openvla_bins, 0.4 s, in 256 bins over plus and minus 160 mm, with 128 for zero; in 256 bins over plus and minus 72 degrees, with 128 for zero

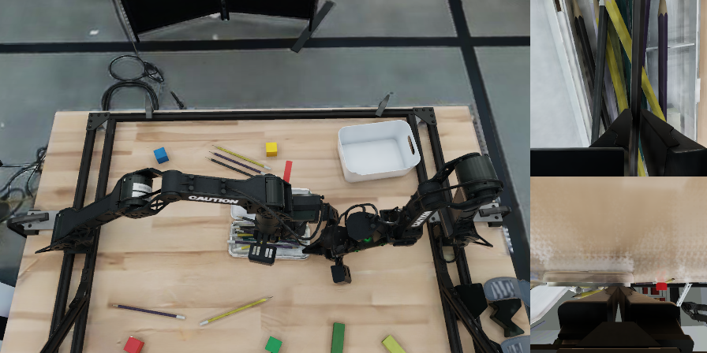R 105 185 1031, -87 30 41, 11 90 -42, 0. L 6 138 1027, 0 42 91, -19 89 -41, 5. Camera 1035, -1 -42 -91

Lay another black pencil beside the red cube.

127 128 127 128 128 128 0 126 130 111 128 130 127 0
